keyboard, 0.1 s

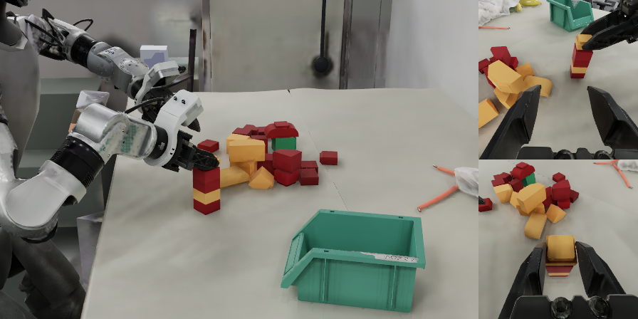R -56 428 995, 64 50 58, 67 1 -74, 31. L -98 420 1111, 61 37 -70, -75 -2 -66, 52. Camera 516, 0 39 92, 100 0 0

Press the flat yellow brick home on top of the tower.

R> f1 e1 x31
